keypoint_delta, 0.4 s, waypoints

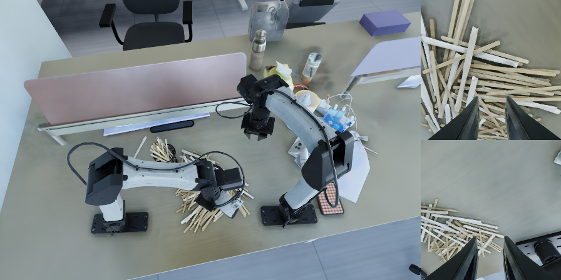R 148 704 444, 0 100 0, 96 0 -27, 30. L 4 824 251, 11 99 4, -55 10 -83, 32. Camera 896, -1 85 52, 100 1 0

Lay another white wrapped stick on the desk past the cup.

R500500500500500500500500500 L571500493467498498495505486
